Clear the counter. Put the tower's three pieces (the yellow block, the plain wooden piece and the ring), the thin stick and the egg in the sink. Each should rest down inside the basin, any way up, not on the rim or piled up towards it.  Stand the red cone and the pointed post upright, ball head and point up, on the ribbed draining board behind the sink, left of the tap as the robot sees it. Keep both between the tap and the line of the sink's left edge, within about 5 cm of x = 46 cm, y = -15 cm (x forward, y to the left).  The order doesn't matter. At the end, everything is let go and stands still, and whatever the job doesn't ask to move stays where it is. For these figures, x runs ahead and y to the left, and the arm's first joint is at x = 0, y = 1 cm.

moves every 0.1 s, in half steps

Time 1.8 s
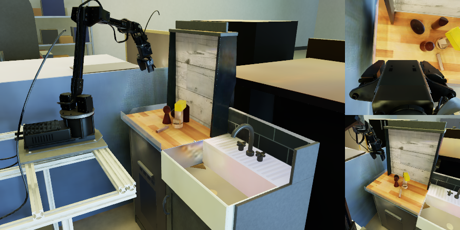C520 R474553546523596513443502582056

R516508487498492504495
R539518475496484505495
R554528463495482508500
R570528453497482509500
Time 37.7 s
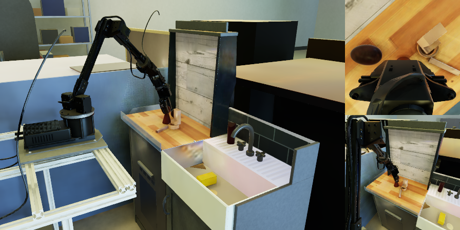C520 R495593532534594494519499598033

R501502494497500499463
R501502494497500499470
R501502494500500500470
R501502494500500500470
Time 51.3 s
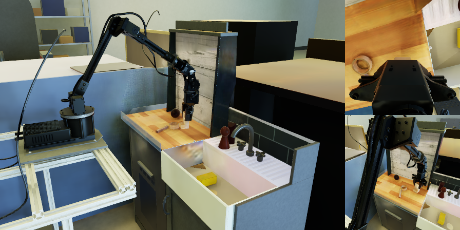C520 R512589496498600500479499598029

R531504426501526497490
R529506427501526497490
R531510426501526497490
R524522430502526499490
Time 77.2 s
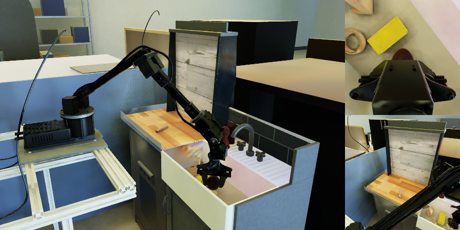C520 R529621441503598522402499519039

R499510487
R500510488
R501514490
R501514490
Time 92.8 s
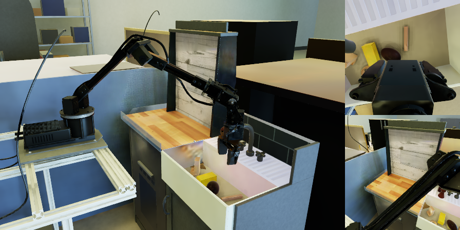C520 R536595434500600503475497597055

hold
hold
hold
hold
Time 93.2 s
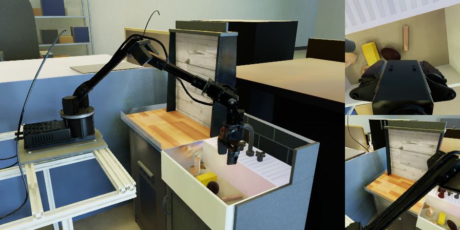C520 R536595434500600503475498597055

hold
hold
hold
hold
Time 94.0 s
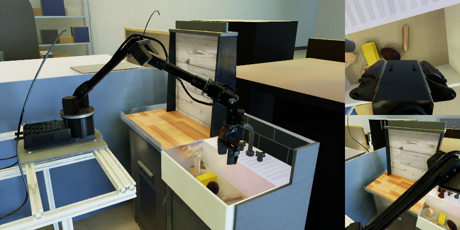C520 R536595434500600502475498597055

done
